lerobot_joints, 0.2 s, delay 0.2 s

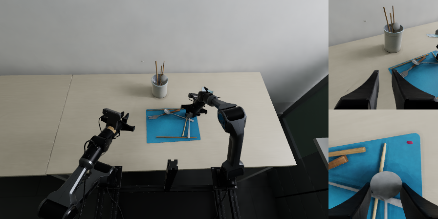R joints 16 121 -75 15 45 11, 374 -149 27, 1 21 -98, -11 -97 -21, 41. L joints -20 42 -23 -3 11 3, 247 214 245, 86 -31 -42, -34 -94 0, 18. Camera -188 39 1046, 51 -2 -86, 0 -100 2
{"right_j1.pos": 15.9, "right_j2.pos": 120.9, "right_j3.pos": -75.4, "right_j4.pos": 15.2, "right_j5.pos": 45.2, "right_j6.pos": 10.9, "right_grip.pos": 41, "left_j1.pos": -19.9, "left_j2.pos": 42.4, "left_j3.pos": -22.8, "left_j4.pos": -3.0, "left_j5.pos": 10.6, "left_j6.pos": 3.5, "left_grip.pos": 18}

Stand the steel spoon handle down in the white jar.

{"right_j1.pos": 16.0, "right_j2.pos": 114.8, "right_j3.pos": -80.9, "right_j4.pos": 12.8, "right_j5.pos": 56.4, "right_j6.pos": 14.8, "right_grip.pos": 0, "left_j1.pos": -19.9, "left_j2.pos": 42.4, "left_j3.pos": -22.8, "left_j4.pos": -3.0, "left_j5.pos": 10.6, "left_j6.pos": 3.5, "left_grip.pos": 19}
